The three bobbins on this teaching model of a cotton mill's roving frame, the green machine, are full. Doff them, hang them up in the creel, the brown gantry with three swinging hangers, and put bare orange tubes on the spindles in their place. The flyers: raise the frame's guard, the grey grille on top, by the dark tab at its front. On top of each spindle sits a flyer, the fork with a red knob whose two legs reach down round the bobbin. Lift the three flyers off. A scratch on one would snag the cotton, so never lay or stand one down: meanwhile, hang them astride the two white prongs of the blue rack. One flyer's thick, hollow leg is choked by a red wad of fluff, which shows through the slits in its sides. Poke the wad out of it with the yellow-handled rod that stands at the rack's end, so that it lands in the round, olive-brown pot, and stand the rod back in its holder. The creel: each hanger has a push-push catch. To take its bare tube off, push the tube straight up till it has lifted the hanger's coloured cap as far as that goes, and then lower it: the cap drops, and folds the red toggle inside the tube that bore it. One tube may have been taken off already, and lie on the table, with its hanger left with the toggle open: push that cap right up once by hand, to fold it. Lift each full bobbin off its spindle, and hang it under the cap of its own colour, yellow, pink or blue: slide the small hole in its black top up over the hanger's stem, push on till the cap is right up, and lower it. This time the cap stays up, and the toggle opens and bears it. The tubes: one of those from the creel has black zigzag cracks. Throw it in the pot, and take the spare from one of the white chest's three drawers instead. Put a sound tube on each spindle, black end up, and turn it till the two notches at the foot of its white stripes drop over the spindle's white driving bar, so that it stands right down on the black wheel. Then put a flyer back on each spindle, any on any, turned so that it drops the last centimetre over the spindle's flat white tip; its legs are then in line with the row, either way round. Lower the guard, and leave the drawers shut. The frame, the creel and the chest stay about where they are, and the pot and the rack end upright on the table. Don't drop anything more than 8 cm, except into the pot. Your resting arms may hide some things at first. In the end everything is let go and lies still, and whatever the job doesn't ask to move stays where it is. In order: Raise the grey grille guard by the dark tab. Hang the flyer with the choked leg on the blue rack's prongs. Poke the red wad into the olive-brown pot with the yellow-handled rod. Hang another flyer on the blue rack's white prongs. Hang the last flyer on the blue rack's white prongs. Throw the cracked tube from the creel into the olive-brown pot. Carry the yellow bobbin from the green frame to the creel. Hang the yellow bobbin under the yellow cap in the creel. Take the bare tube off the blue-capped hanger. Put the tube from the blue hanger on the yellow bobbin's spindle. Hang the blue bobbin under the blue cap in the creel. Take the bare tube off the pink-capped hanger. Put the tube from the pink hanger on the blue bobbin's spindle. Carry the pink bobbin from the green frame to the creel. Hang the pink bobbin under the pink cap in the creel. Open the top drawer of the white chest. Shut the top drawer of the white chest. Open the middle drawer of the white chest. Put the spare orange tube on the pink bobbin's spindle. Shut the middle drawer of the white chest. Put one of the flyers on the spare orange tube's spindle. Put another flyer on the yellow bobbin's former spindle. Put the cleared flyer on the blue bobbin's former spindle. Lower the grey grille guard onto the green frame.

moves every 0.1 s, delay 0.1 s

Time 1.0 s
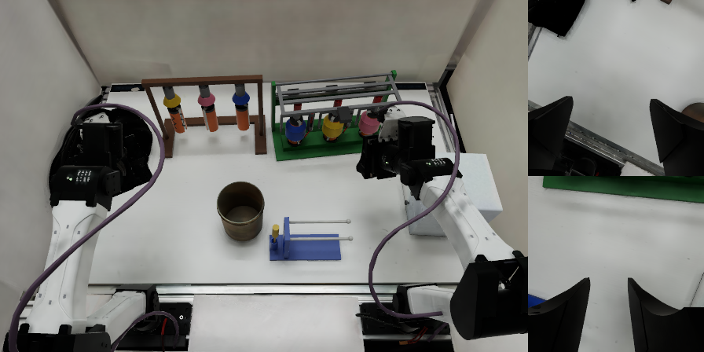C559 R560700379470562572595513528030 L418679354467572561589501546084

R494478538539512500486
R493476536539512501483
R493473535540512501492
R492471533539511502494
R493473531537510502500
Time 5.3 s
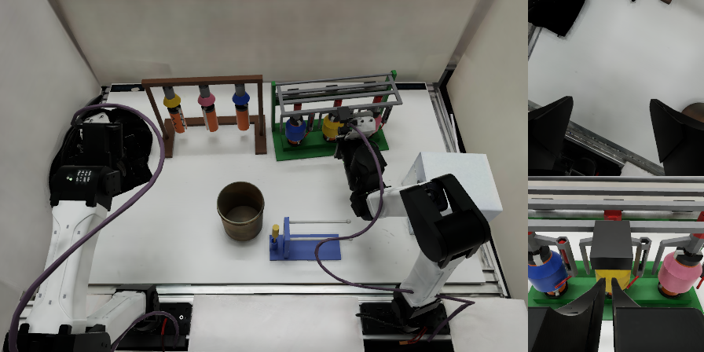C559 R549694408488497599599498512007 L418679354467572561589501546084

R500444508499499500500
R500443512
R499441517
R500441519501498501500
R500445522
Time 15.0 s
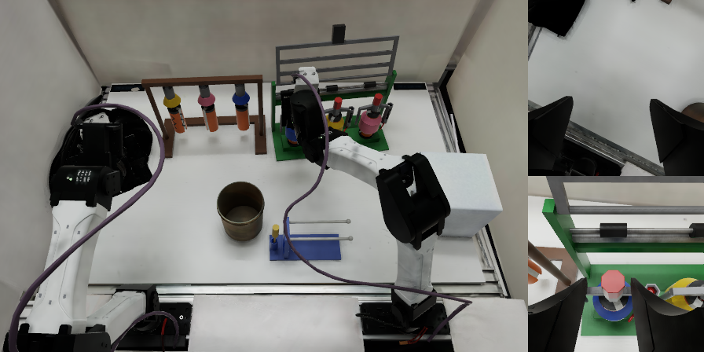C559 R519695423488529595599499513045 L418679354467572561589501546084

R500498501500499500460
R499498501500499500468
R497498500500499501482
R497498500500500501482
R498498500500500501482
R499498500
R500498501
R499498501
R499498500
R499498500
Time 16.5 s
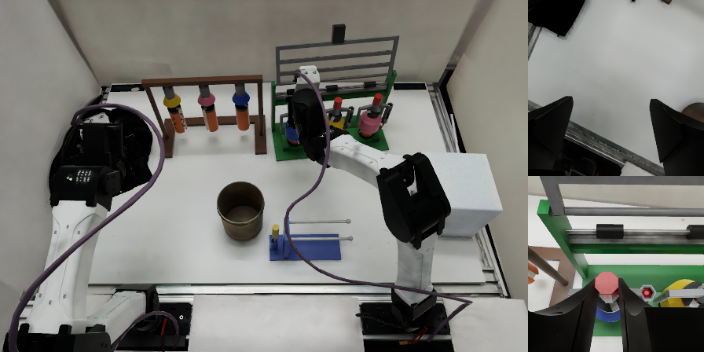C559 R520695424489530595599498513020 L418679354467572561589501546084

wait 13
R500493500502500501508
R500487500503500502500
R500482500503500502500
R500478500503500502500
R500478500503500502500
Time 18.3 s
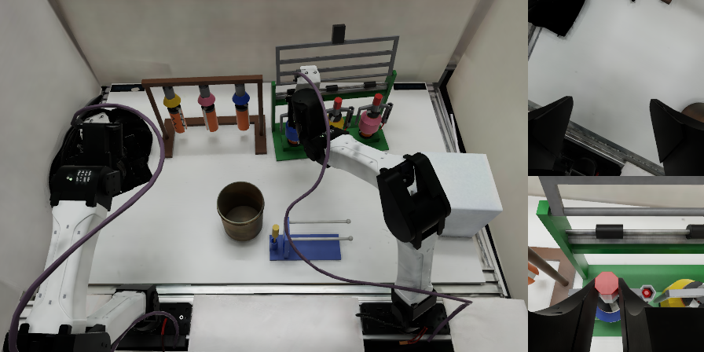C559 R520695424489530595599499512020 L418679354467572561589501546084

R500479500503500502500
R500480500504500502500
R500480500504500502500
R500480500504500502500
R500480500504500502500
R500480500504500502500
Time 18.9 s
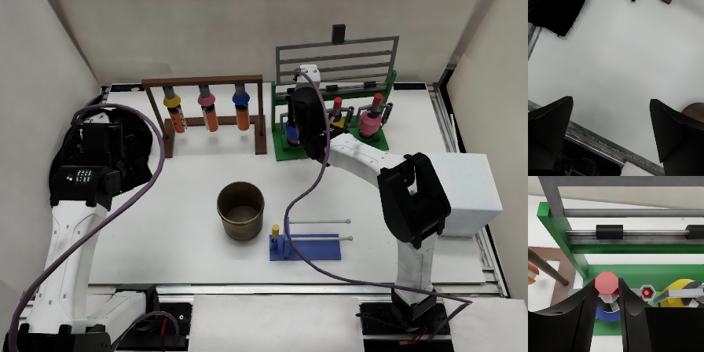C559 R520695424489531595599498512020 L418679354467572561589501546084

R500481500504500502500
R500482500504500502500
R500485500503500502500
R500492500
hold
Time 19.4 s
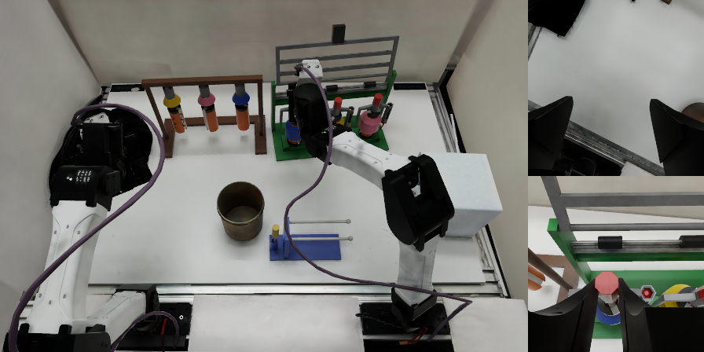C559 R519688425488525596599501512020 L418679354467572561589501546084

R501511499
R502515498497500497500
R502515498497500497500
R502515498497500497500
R502515498497500497500
R502514498497500497500
R501513498497500498500
R501510499
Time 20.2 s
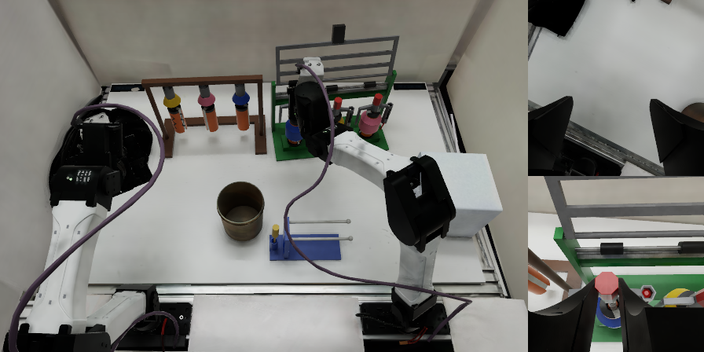C559 R519688424488525596599501512020 L418679354467572561589501546084

R501508500
R501507500
R500507500
R500507500
R500506500
R500506500
R500505500
R500504500
R500502500
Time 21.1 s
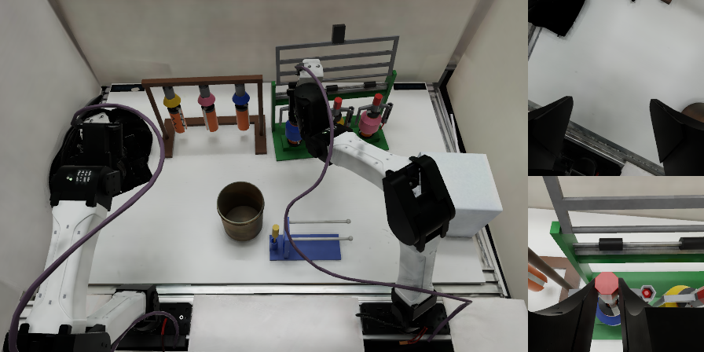C559 R520690424488527596599501512020 L418679354467572561589501546084

hold
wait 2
R500494500500500500490 L505503498501501499500
R500489500 L511506496502503498500
R500478500 L523512491504507497493
R500465501500500500490 L534515488506510497493
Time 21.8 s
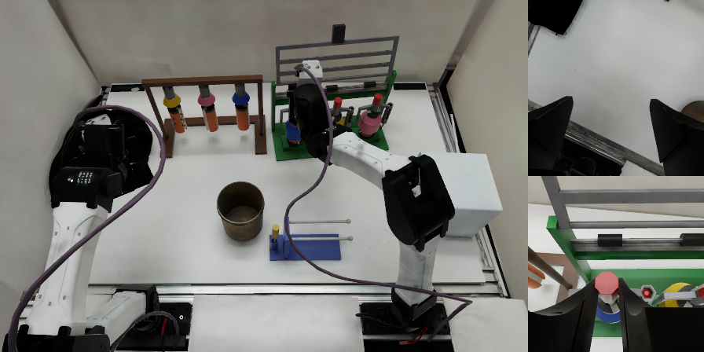C559 R520691423488529595599499512020 L420681352470572562590500544083

R499461502 L528511492506508497495
R499454502 L529509494507508497493
R500454500502500500490 L529510496508508498493
R501454498 L531514495507509498495
R502452498502500500490 L536512493508513498493
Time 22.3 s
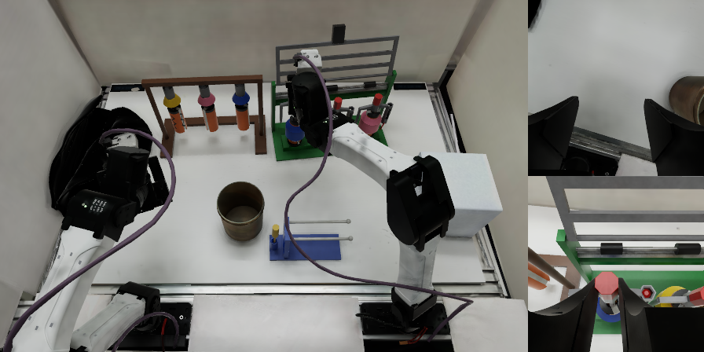C559 R519682425488531594599499513020 L435687347485570570597495525071

R503456498 L535509495509512498493
R503460497 L534508496509512498494
R502463497 L537508495509513498492
R502467497502500500490 L536507496509512497493
R503470497 L534505497509511497495
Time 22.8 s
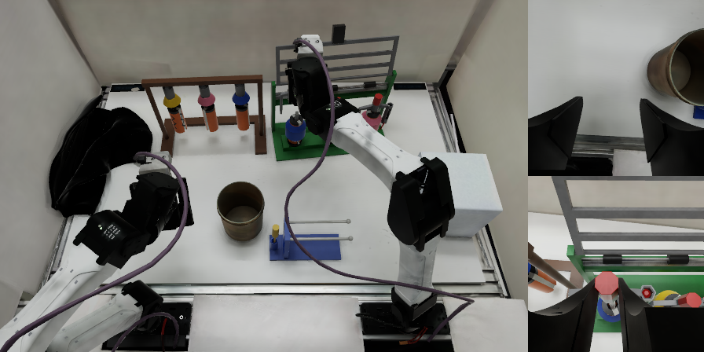C559 R519675425489532594599498513020 L450692342503565576600492502059

R502473498 L536504496509512497493
R502477499 L537503496510513497493
R502479499503500501490 L534502496509512497494
R502479500503500501490 L536502495510513496492
R501477500504500502490 L538501495511513496493
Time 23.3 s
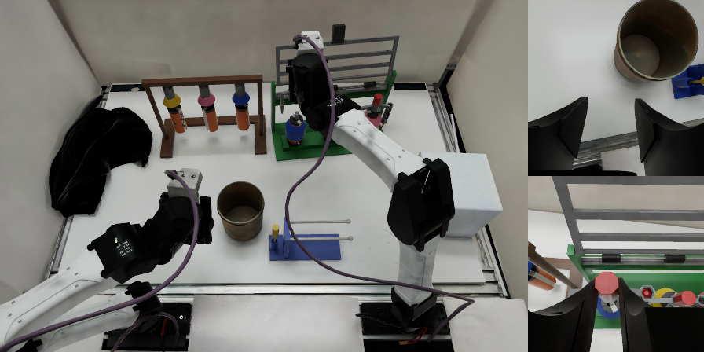C559 R520674424489534593599497513020 L464695338522559578597490480050

R500477500504500502490 L533500496510512496495
R499479500504500502490 L536499495510514496492
R500485499503500501490 L537498495511515497492
R501491499 L532499496510514498495
R502495498 L536501493511517498494
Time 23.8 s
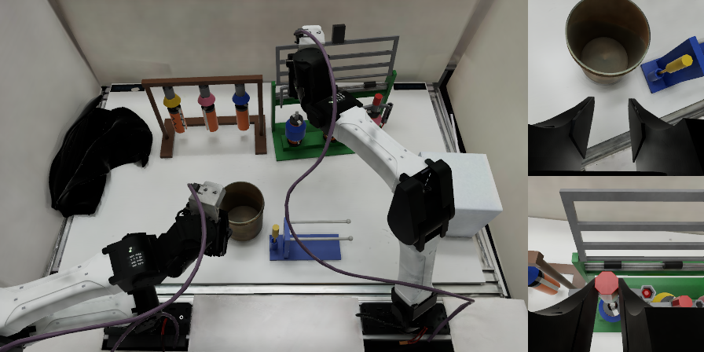C559 R519669425488531594599498513020 L478697332541551575590489458038

R502495498 L537500494513518497495
R502496498 L541502491514522497500
R502496498 L544502490515525497500
R502496499 L534498494512519496500
R501496499 L531497495511519495500
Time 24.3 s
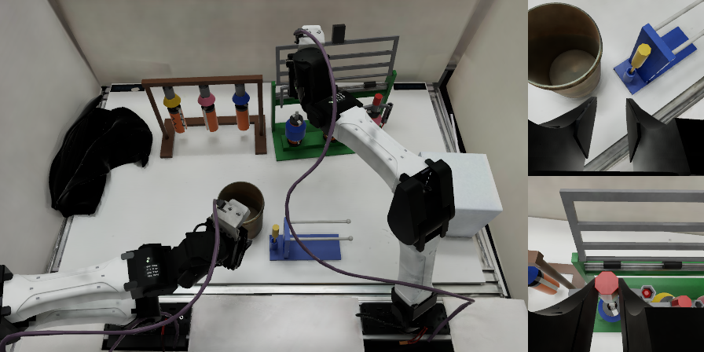C559 R519669424488531594599498513020 L489701329557543570579495438033

R501498499 L529496494510519494500
L524496494508517495500
L521498496508515495500
L519498499508514494500
R500502500 L514499501506511495500
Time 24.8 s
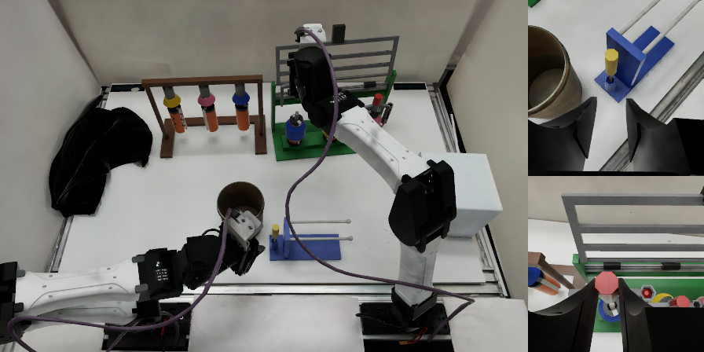C559 R519667424488530595599499513020 L496703327570536561566498425033

L511500502506510495500
L512497502506510495500
R501502500 L510498502506509495500
L508499504505506496500
L506497505505504495500
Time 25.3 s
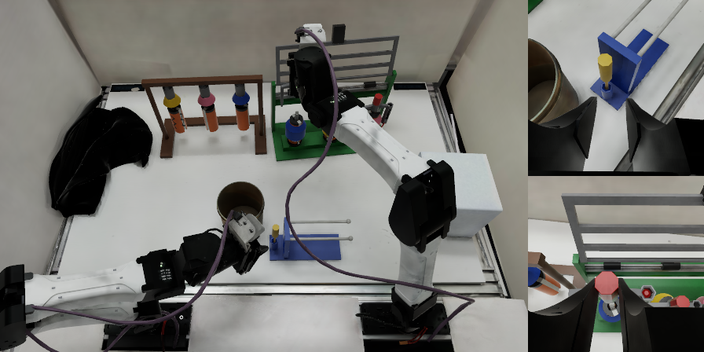C559 R519667424488530595599499513020 L498705329576532557561499420033

L504497507505502495500
L503497506504501496500
L503496504503501497500
L504495502503502497500
L503495502503502497500
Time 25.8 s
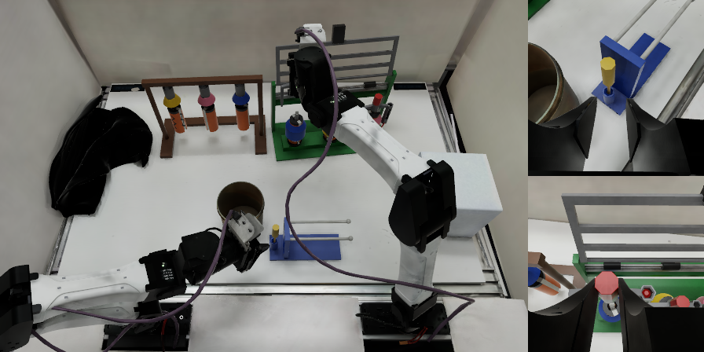C559 R519667424488530595599499513020 L498705330576529557560499420033

L502496502503502498500
L502497501502501499500
L502498501
L502499500
hold
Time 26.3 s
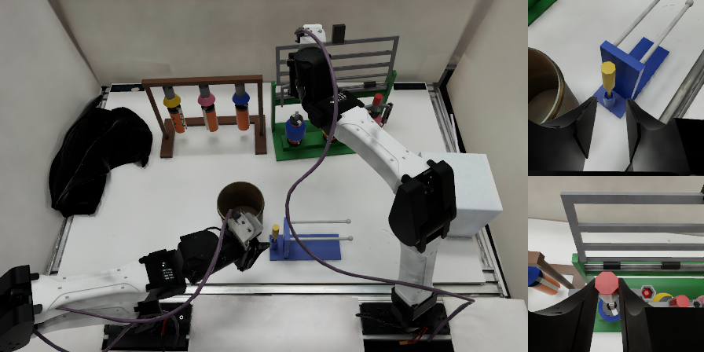C559 R520668424488531595599498513020 L499705331577527557560499420033

hold
hold
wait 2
L502502502
L505504505500501500500
L510507510
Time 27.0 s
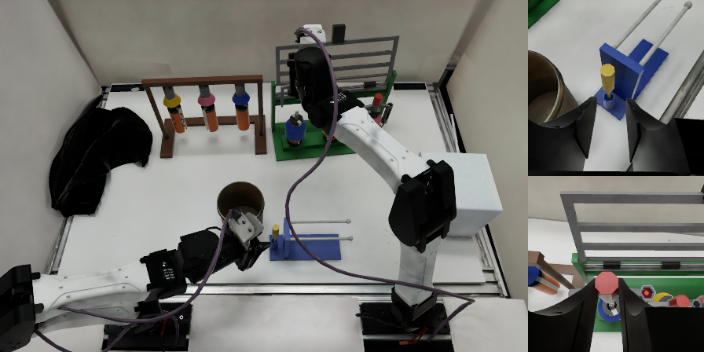C559 R520668424488531595599498513020 L499705331578527557559500419033

L512506513
L511502512
L511497509502500497500
L511493509502500496500
L511493509502500497500
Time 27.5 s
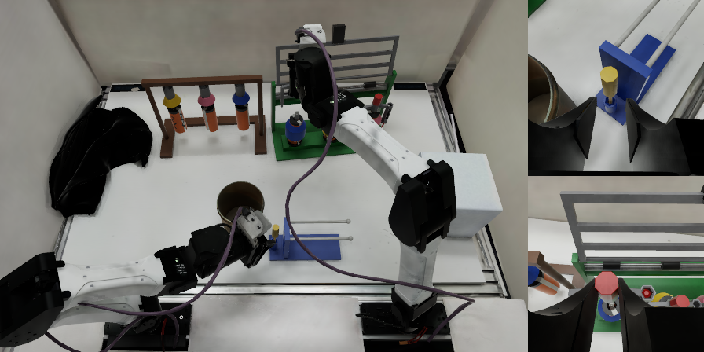C559 R520668424488531595599498513020 L502710334577530556559500419033

L511494509502499497500
L509491508502499497500
L510489508502499496500
L511488509502499496500
L511488510502499496500
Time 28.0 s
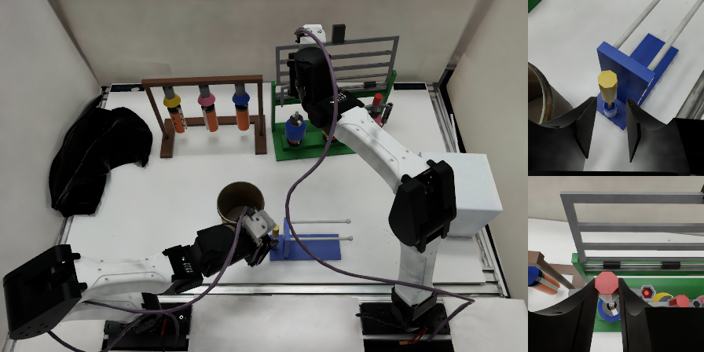C559 R520668424488531595599498513020 L504712335577531556559501419033

L509487509502499496500
L508483508502499495500
L508481507503499495500
L508482506502499495500
L507483506502499496500
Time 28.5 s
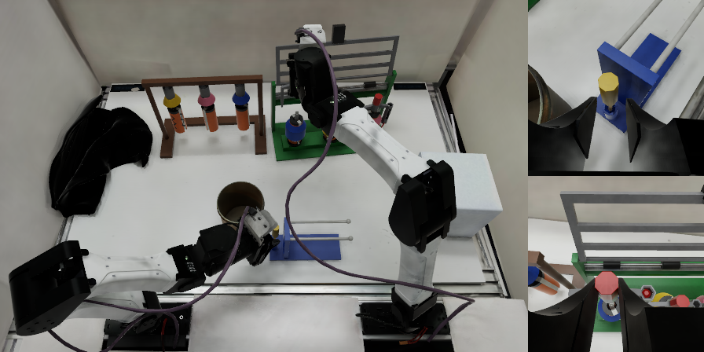C559 R520668424488531595599498513020 L504713336577531557559501420033

L507485506502499496500
L504489504501499497467
L501496502501500499467
L500500500500500500480
L500501500499500500485
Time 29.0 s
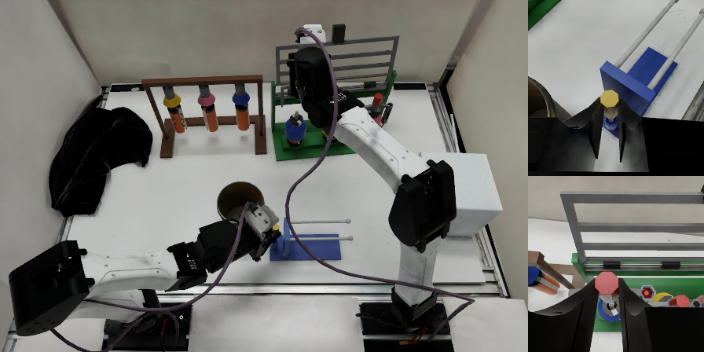C559 R520668424489531595599498513020 L506709338577527558560500420016

L500501499499500500485
L500501499499500500485
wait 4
R494498494500495501490 L500495499
R489497487500491501490 L500490499
R483493474500485502490 L500483499
R477487465501480503490 L499478499
R475485466502480503490 L499480499
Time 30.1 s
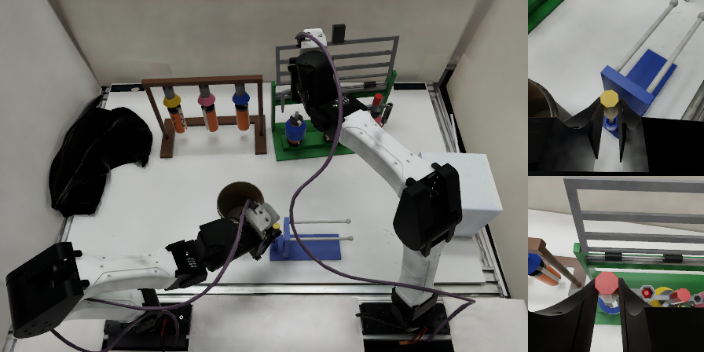C559 R519669419482533593598499519020 L506706338577527558560500420016

R470484463503477503490 L499479499
R468487462503476503490 L499478499
R469495463501477502490 L499478499
R469497461501476502490 L497477498
R468497459501474503490 L494478496
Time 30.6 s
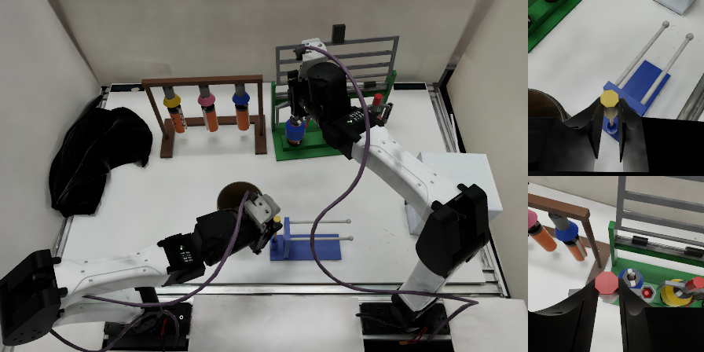C559 R514664405462531587592501540020 L507696338578525558560500420016

R471498464501477502490 L492486496
R469498462502475502490 L484491491497500502490
R467498460502474503490 L477496487496500503490
R471502466501477502490 L478500488496500503490
R471502465501477502490 L470503487495500503490
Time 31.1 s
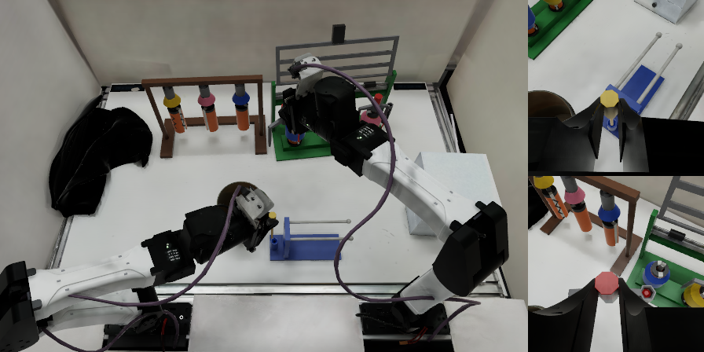C559 R507665390441531575579503561020 L502688335578524558560499420016

R471500466502477502490 L463510487494500505490
R473503466502478502490 L461514486493500506490
R472503465502477501490 L456518489494498506490
R472502466502476502490 L455526493493497508490
R472502467502476502490 L453533498492495509490
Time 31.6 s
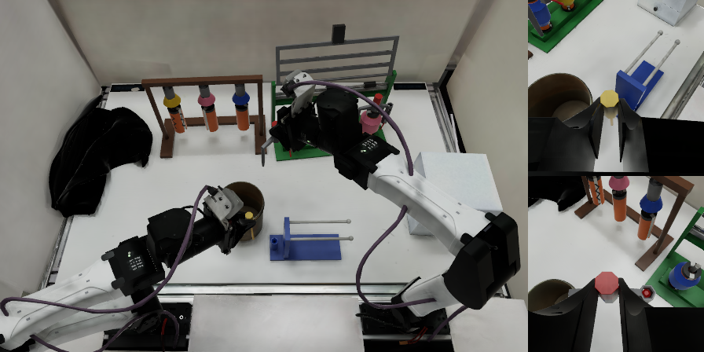C559 R501666380427530561565503576020 L489682333577522560562496422016

R472504465502476502490 L455530503493493510490
R472505464502476501490 L458522506495492509490
R473505464502476501490 L462516508496492509490
R472505462503475501490 L464506512498492507490
R472507460503473501490 L466494515501492505490
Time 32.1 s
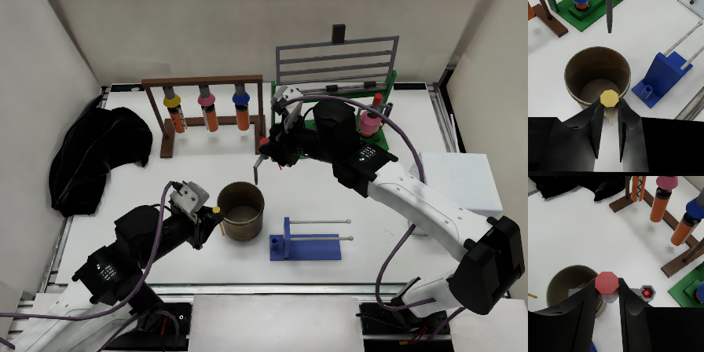C559 R495668369415530543546503589020 L471685339564527572575496434016

R475506464502476502490 L476490512502495503490
R474508461502474502490 L479491512503496503490
R474510460502474502490 L481496513502497503490
R477509466502478501490 L486500510501499503490
R478510468502479501490 L487502510500497503490
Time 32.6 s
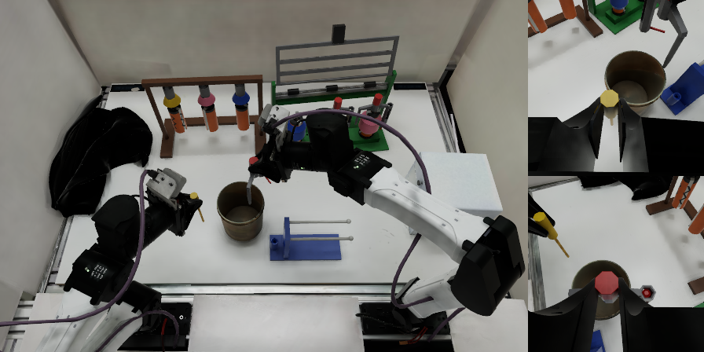C559 R488671357407529522523501597020 L459680346553525581584498446016

R480511472502481501490 L493502507500499502490
R481514474501482501490 L494501507501498502490
R482516476500483500490 L494500506
R484516479499485500490 L498500504
R485516483499487499490 L500500503
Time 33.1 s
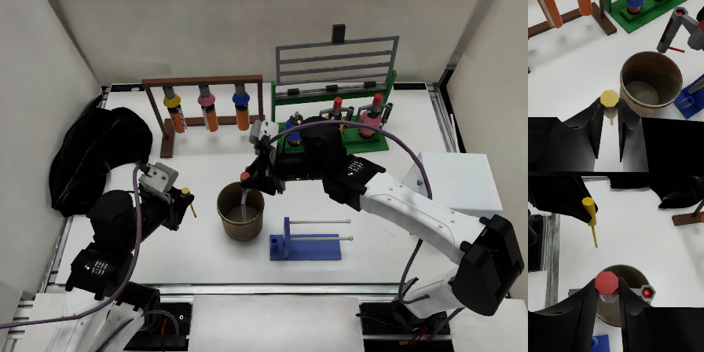C559 R484672349404527509509498600020 L456681347550526583586498449016

R486518485499488499490 L500499503
R486519487498490498490 L500499502
R487520488497491498490 L500499502
R487520488497491498490 L500499502
R487521489497492498490 L501499502
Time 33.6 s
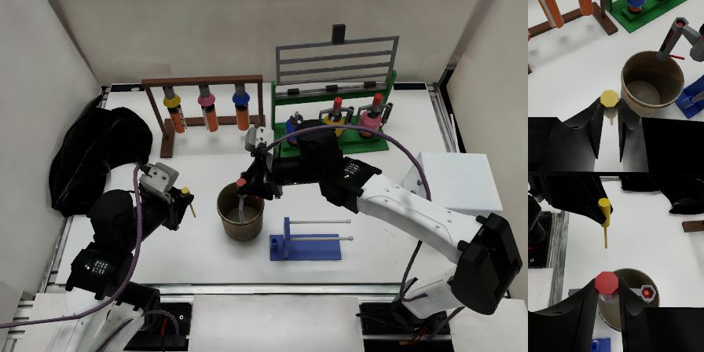C559 R482673346404527504504497600020 L456681348550526583586499448016

R488519490497492498490
R489517492497493498490
R491515493497494498490
R491514494497494499490
R491514494497494499490
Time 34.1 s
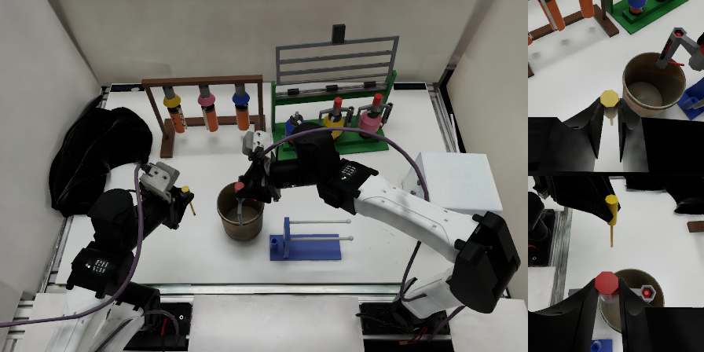C559 R482674346404528503502498600020 L456681348550525583586500448016

R491514494497494499490
R493513494497495498490
R496508495498496499490
R499502497
hold
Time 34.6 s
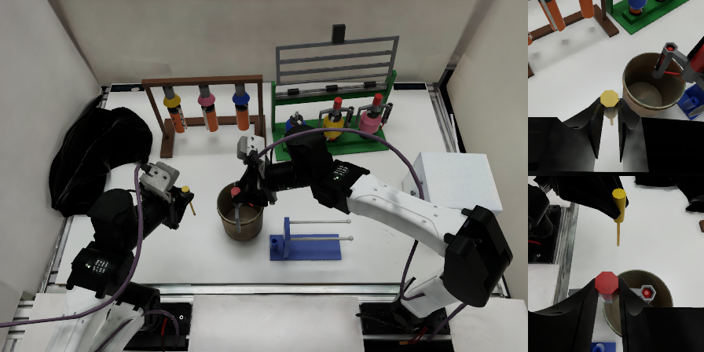C559 R479678344404529497497501600020 L456681348550525583586500448016

hold
hold
hold
hold
L505496495500506500490
L510491491501512500490
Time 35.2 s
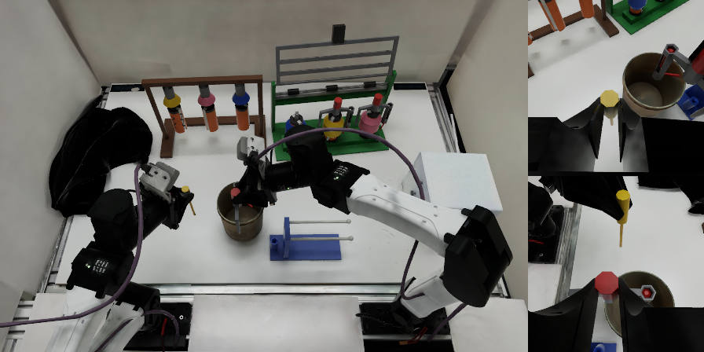C559 R479678344404528496496500600020 L457681348551525583585500448016

L516480488502518499490
L520472488503522500490
L527466493502525500490
L532465497501527500490
L533463505499527500490
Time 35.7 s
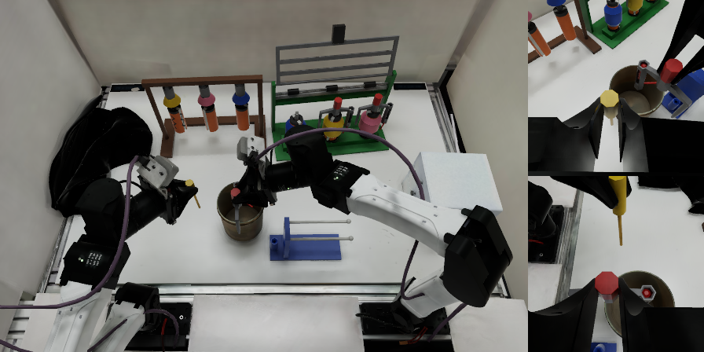C559 R479678344404528496496501600020 L463668347568520571572503431016

L532462511499527499490
L527461514499524499490
L522464514498521499490
L518470510498517500490
L516477506496514501490
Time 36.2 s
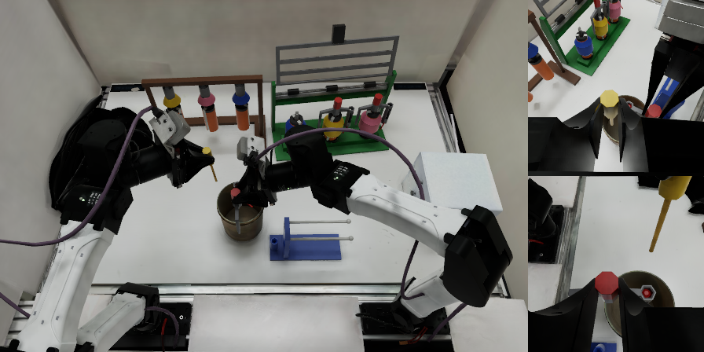C559 R479678344404528496496501600020 L473652357584519551552502415016

L513486499495511501490
L511494496494508501490
L512503492493506501490
L515506489493506501490
L520506487494507501490
